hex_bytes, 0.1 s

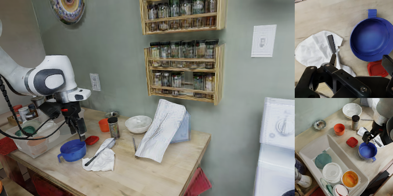R -331 415 698, 1 100 -1, -69 1 73, 87. Camera 514, -3 35 93, 100 9 0

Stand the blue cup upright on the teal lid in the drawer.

8037FF805800800800002
